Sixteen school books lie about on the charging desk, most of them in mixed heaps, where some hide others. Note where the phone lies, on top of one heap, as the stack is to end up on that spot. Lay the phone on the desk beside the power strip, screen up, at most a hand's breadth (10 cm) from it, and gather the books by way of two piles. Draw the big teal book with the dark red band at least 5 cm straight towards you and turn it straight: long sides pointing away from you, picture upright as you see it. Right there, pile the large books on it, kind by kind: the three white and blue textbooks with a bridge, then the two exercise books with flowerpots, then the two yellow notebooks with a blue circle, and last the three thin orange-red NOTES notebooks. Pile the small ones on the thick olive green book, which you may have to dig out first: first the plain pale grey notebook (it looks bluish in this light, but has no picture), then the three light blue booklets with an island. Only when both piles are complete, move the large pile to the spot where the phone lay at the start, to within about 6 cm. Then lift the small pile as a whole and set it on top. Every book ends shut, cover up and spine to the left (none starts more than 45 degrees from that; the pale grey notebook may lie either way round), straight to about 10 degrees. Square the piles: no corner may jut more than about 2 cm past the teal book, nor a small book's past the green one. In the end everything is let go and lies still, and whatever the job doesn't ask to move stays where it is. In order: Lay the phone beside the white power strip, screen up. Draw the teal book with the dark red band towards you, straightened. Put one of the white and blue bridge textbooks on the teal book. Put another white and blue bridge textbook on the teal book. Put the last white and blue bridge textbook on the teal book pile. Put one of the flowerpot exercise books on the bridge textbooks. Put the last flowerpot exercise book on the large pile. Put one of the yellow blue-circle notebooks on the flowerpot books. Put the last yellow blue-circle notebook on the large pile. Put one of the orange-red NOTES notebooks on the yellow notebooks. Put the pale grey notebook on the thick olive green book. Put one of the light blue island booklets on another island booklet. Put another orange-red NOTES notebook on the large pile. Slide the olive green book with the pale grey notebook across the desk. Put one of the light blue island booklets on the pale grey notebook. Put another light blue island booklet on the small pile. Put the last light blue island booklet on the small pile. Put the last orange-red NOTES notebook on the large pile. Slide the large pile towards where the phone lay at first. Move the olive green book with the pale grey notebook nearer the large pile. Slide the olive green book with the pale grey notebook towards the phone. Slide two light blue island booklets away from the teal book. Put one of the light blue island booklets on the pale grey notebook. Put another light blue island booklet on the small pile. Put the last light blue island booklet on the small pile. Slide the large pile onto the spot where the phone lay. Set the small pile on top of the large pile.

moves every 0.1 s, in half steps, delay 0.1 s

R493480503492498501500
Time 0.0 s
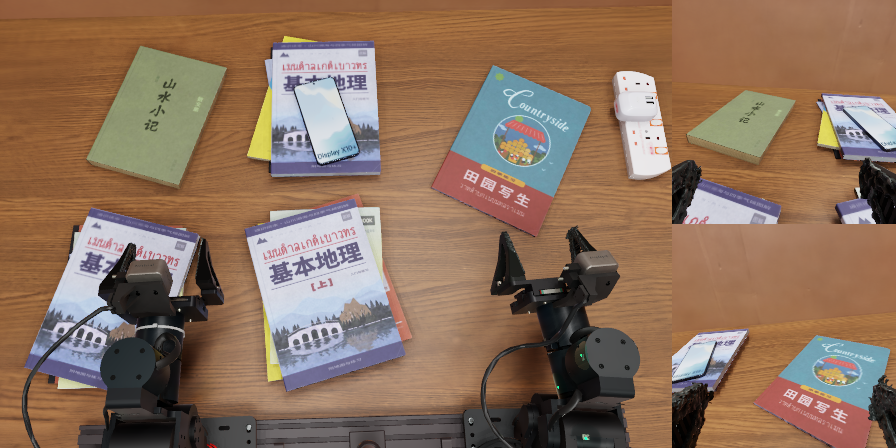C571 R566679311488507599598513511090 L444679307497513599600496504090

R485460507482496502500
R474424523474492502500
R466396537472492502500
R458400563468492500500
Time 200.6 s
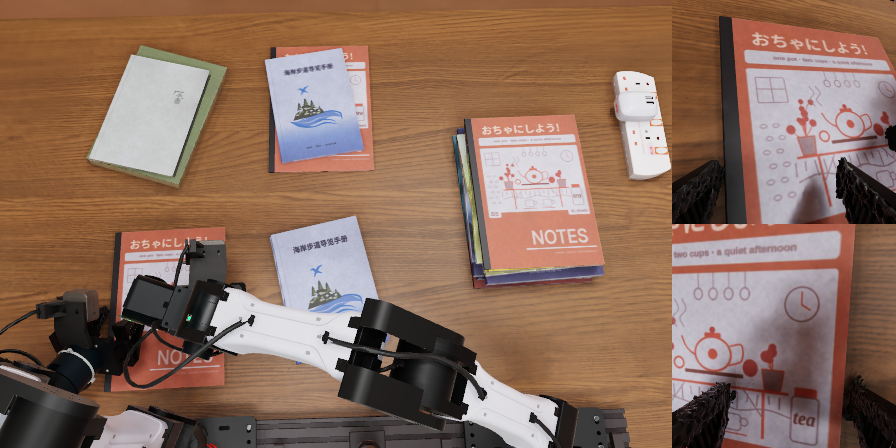C571 R448721294478593531598520509064 L418718290529562573595471488064

R446338489501496537500 L526410526517506497500
R461330492501496537500 L540402530520506497500
R480336498501496537500 L559410537522508493500
R491348506502494538500 L573420539524508490500
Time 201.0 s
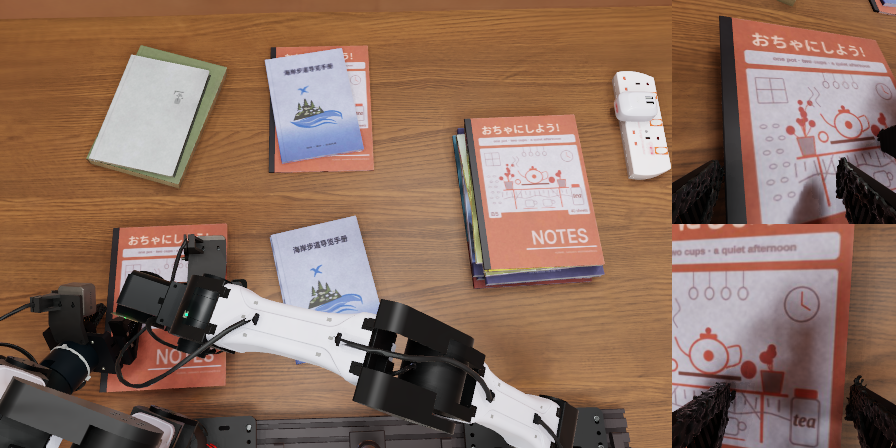C571 R449711294478592531597521509064 L420708292526563573596476487064

R505374506500494534500 L589438536520508482500
R509398509500492532500 L599450530519508477500
R505412506501492530500 L598458528517508475500
R503414502501490530500 L598458525517510473500
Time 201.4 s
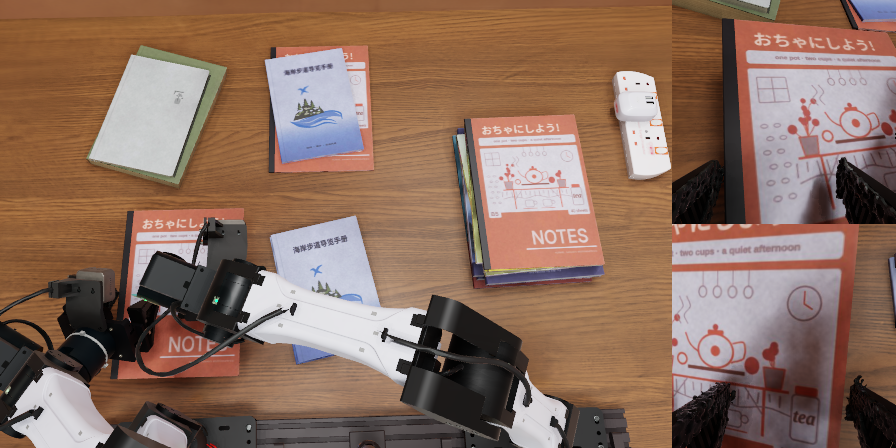C571 R458705298476592532597523508064 L429703295525562574597479486064

R502414501501490530500 L598456525517512473500
R499414502500490532500 L599456523515514472500
R499416502500490532500 L601456520514516470500
R498416499500490532500 L602456518512518472500
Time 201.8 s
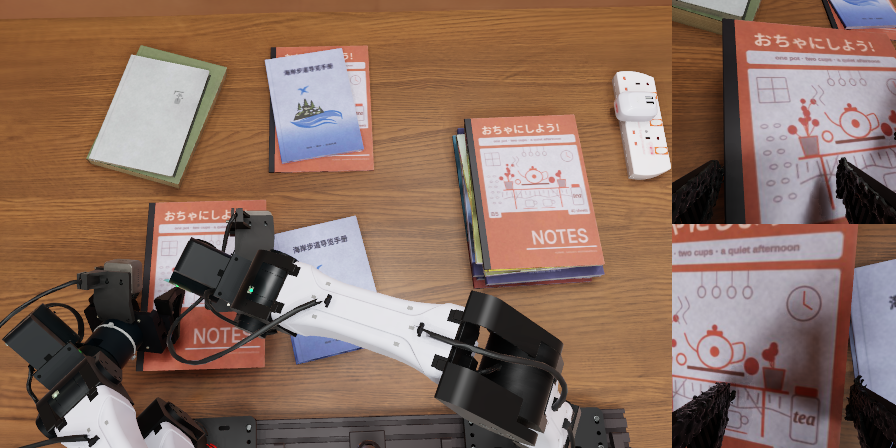C571 R468703301476591533597523508064 L439701298524562575597479486064

R498418499501488530500 L604458515512520472500
R497420498501488530500 L606458513511522474500
R494420498500486532500 L604458512508522474500
R492422497500486532500 L602458511508522474500
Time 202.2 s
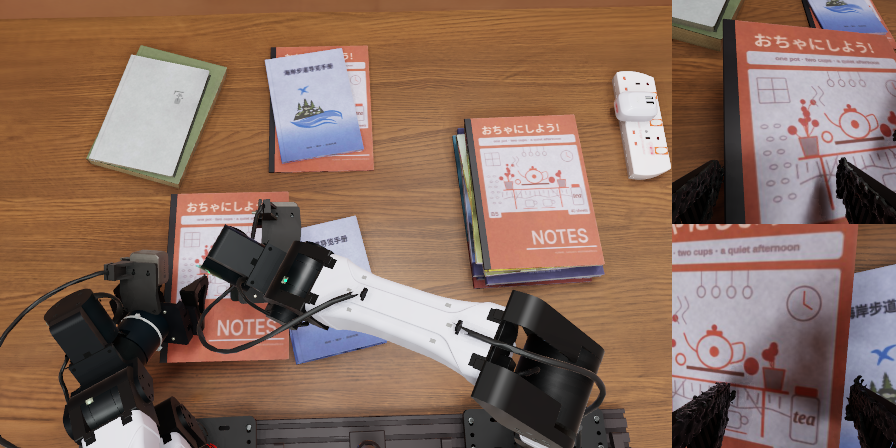C571 R476702303476591533597523508064 L446699301525561575597478485064

R491422496500486532500 L601456510509522477500
R491422496500486532500 L600454507509522477500
R491424496501486533500 L601450510509522477500
R490424497501484533500 L601446513511522478500
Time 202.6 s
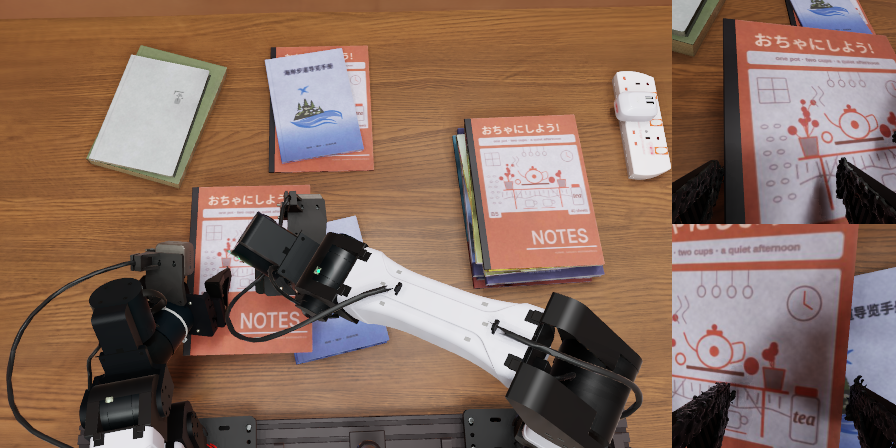C571 R485700306476591534597523509064 L455698303525561575597478486064

R494424498501484533500 L606442513511522478500
R494424498500484532500 L606440513511520478500
R500424500501484533500 L611434517511520478500
R503424502501484533500 L617426521512520476500
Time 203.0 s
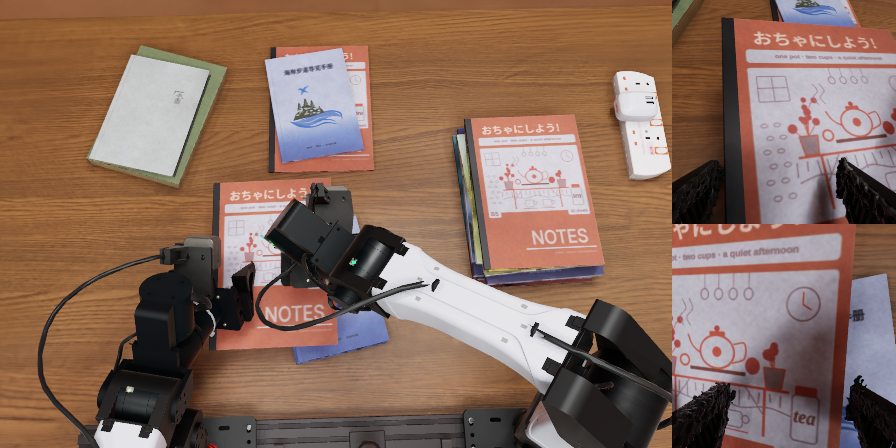C571 R494698308475591534597523509064 L465699305524563574597478487064

R515426503502482531500 L628416527513518475500
R524430505501482530500 L636410530513516475500
R534432507501480530500 L647406535514516473500
R541434507502478528500 L656404536514514473500
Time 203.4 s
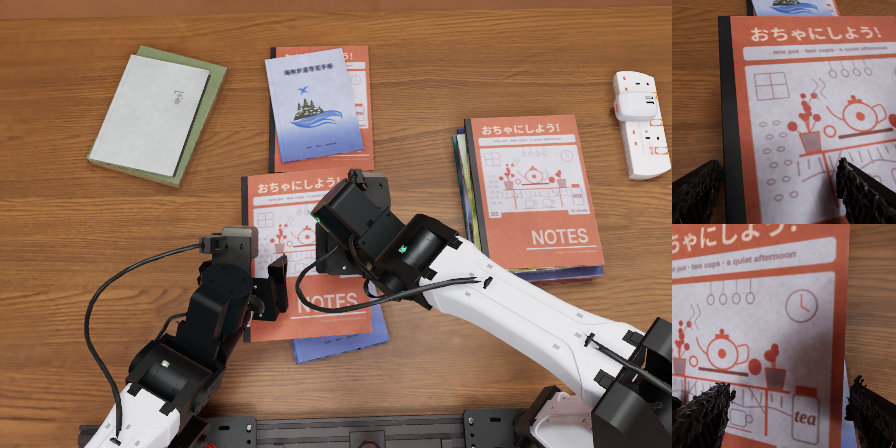C571 R506695312474590536596525509064 L476697308523564573597480488064

R547436506502476528500 L661404535512514472500
R550440506503476527500 L666400536512512472500
R551442507503474527500 L667402534511512471500
R553444505504474525500 L668404533511510471500
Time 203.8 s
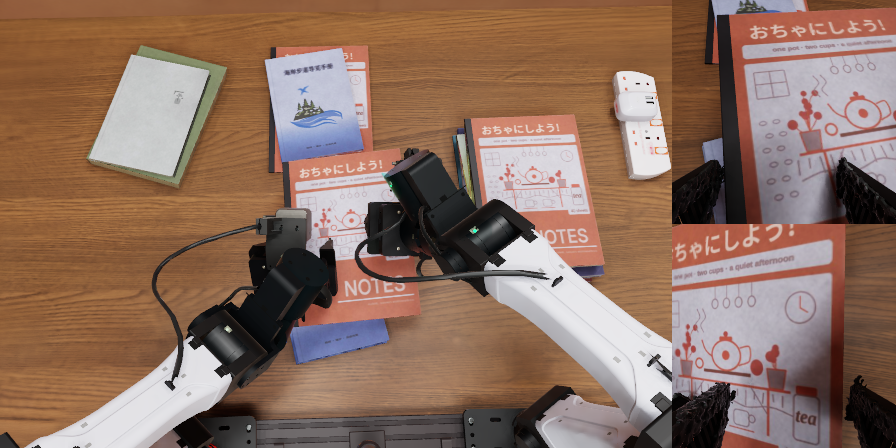C571 R523691318472588537596527509064 L493694313521565573598481489064

R551444507506472526500 L666406532511510471500
R551444511509472526500 L666408529510510473500
R550448513510472527500 L664414528508510474500
R549452517512472525500 L665416526508510474500
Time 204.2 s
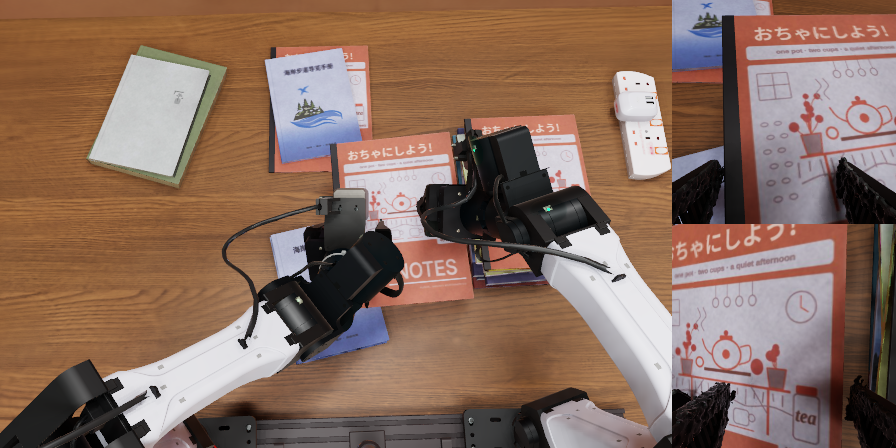C571 R541689323471588538596528509064 L511691319520563575598481491064

R548454522514472525500 L665424523508510474500
R549456527515474523500 L664428520507510473500
R549456535515474523500 L663432519506512475500
R548458536517474522500 L662434517505512476500
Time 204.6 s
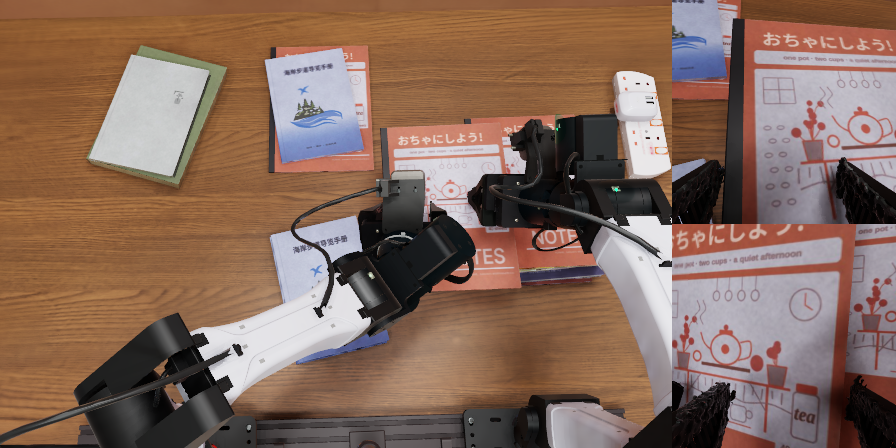C571 R561689327469587538595529510064 L531690326518562576598481493064

R545458537519476521500 L657434513505512476500
R545458537521478519500 L653436508505512476500
R541460536521478519500 L647438506505512476500
R539462538521480519500 L644440504505512476500
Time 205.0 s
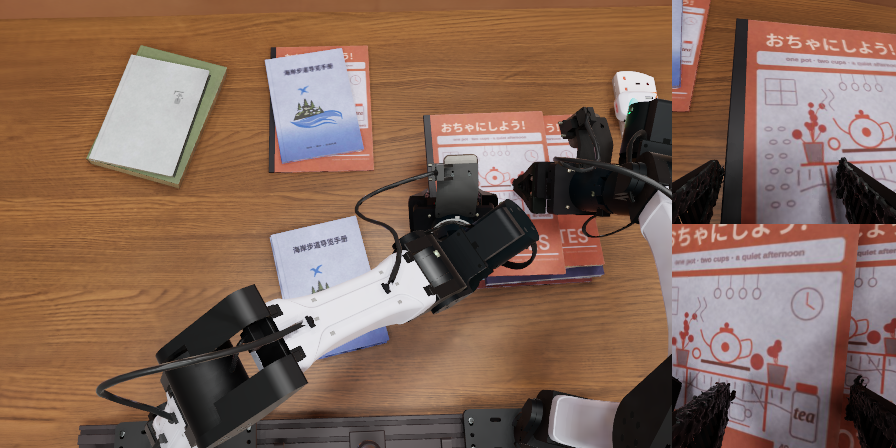C571 R575690332468586540595529512064 L545689331516562577598482494064

R538482537519482518500 L638460502505512476500
R535502537518484515500 L632480500505512476500
R510522527516484516500 L606500492502514480500
R491528520516484516500 L586508485501514481500
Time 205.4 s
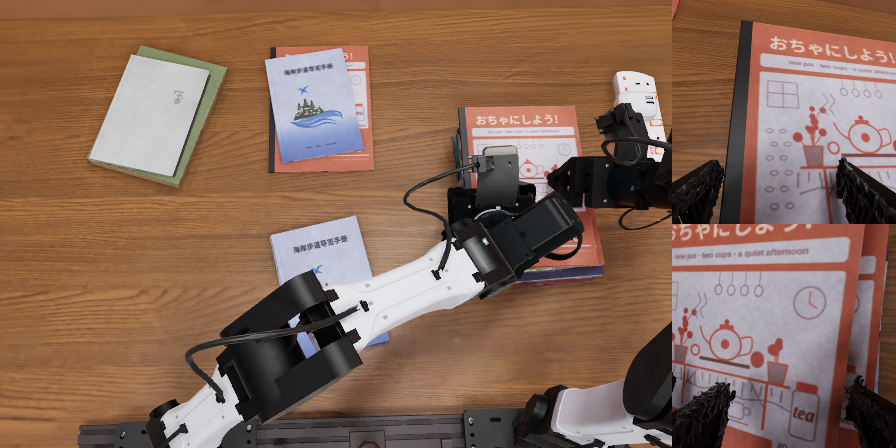C571 R587695336468585541595529515064 L557695334515561578598481496064

R474524509513488516500 L570500481503514482500
R470526498505490518500 L563494481503514482500
R466516496503492520500 L559484478501516481500
R465510497505492518500 L557486474500516483500
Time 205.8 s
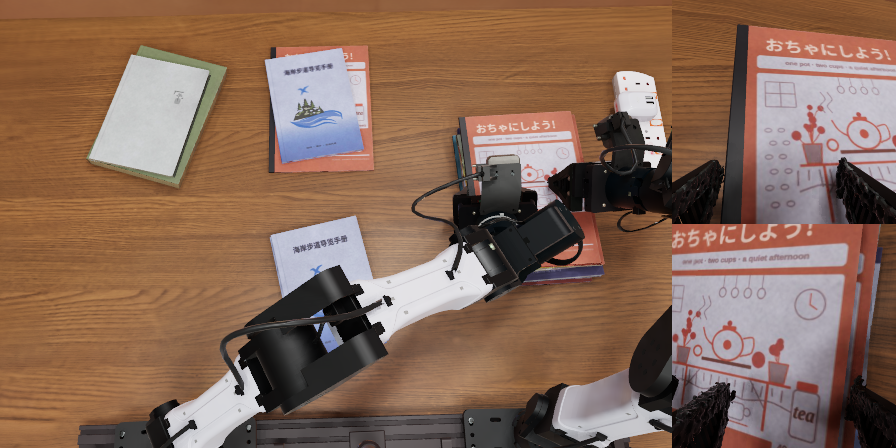C571 R588702337467585542595528517064 L559700335515559579598480497064

R478500499505496511500 L542488478500514490500
R490498500502498504500 L529492484501510496500
R503498500500500500500 L515494489502506501500
R516498499501502496500 L505496493502504504500
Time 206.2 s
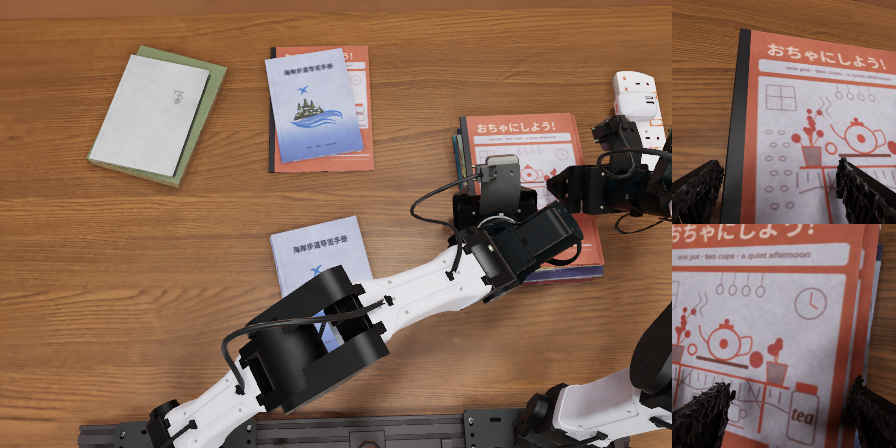C571 R589703337468584543595527518064 L559700336515558580598479497064

R516498499 L507496493
R513498499 L509494494
R510498500 L513490495
R512498501 L513490495
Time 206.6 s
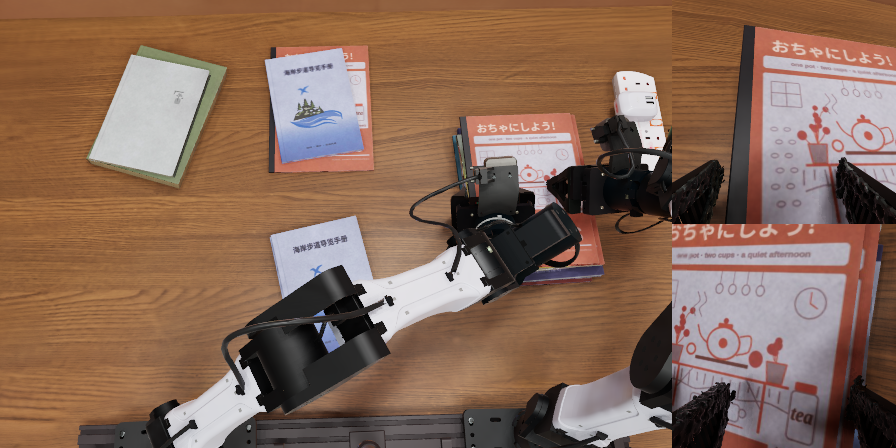C571 R589703337468584543595526519064 L558701335514558580598480497064

R510498500 L513490495
R510498500 L513490495
R510498500 L513490495
R510498500 L513490495
R510498500 L511490495
R507498500 L508490499
R504498501 L506492502
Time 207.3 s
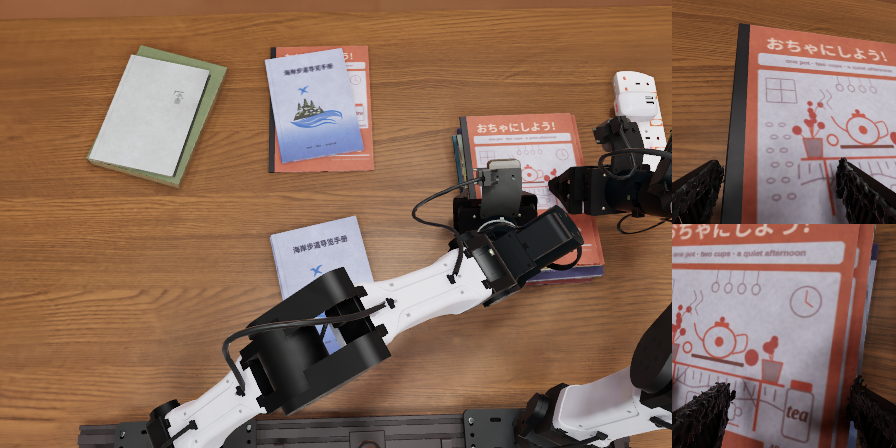C571 R590703337469584543595526518064 L559701335515558580598482495064

R503498502 L504492501
R502498501 L504492501
L504492501
R500496503 L504492501
L503492502
L504492501
L503492502
L504492501
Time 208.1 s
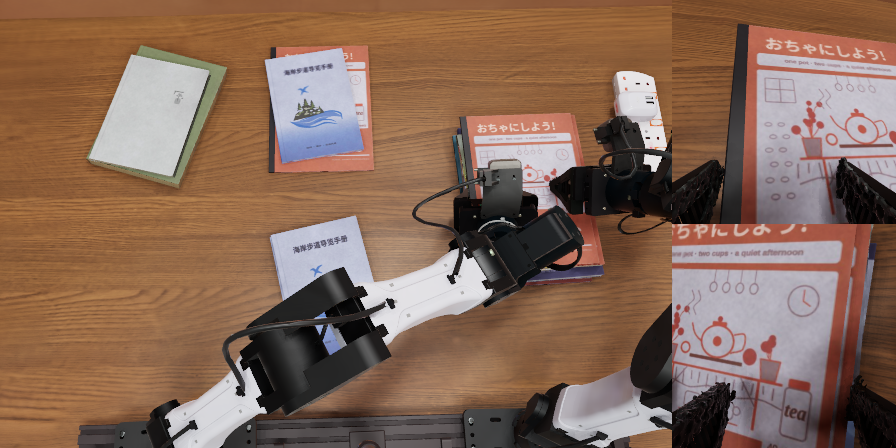C571 R590703337469585543595525518064 L559701335515558580598482495064

L503494502
L502494501
R499496502 L500496500
R496496502
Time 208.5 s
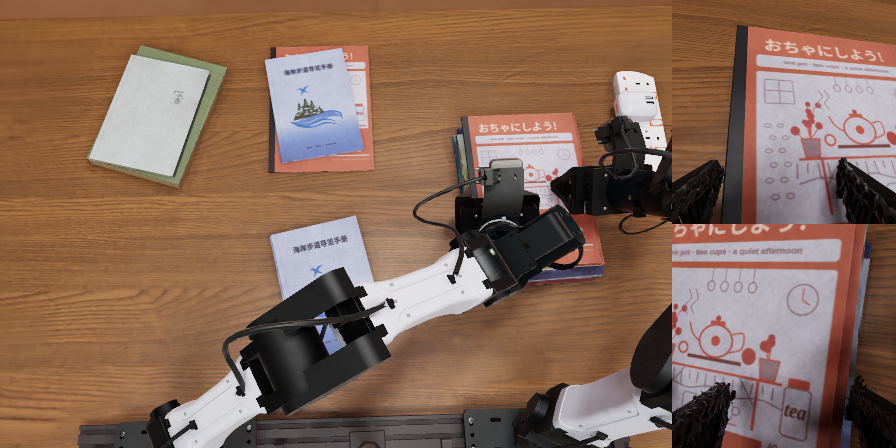C571 R591703337470585543595525517064 L559701335516558580598481495064

R496496502
R496496502
R496496502
R510492510504500501500 L490494500
R525486517508500499500 L478492499
R532472527513498495500 L474480499
R533462533517496493500 L470470498500500500500
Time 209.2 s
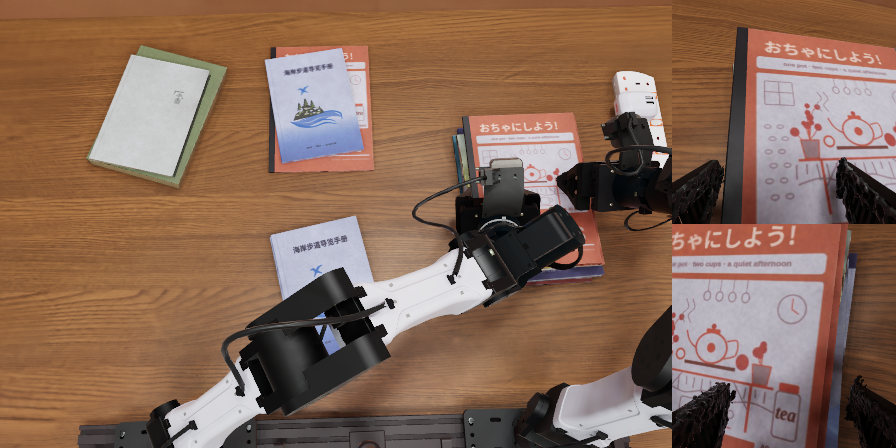C571 R594701339472584547596523516064 L559700334517558580598479494064

R525442535519494491500 L480442501502500497500
R517428532519494491500 L489426502505500493500
R491436489498494503500 L481428499500500503500
R470444449478496514500 L476428495496500509500
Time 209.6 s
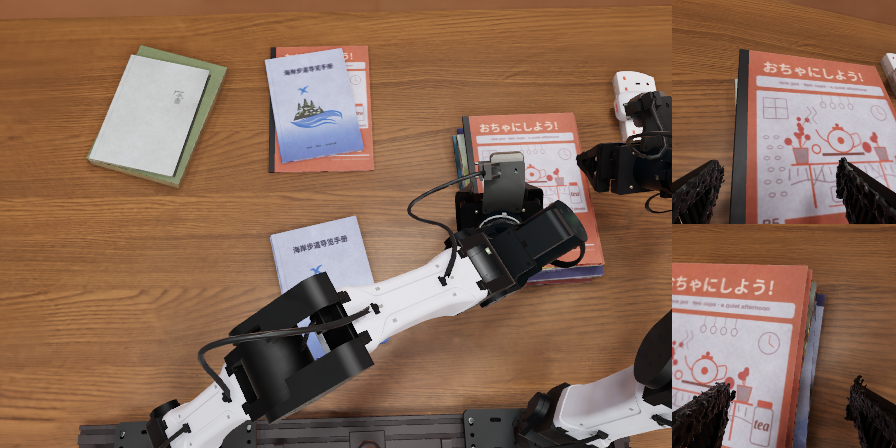C571 R597692343474583550596520518064 L558691334518557580597478494064

R474458460486496510500 L481444499498498506500
R491464491 L490458503
R498474503510496497500 L492478504
R497480500507496497500 L488488504
